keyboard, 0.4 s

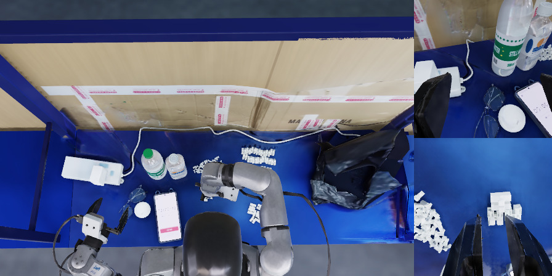R 7 1085 204, -3 100 4, -25 3 -97, 21. L -272 951 136, 31 29 90, 95 -3 -32, 80. Camera 1112, 0 94 34, 100 0 0

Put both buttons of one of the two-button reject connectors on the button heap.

R> d2 r1 s3 k1 q1 l1
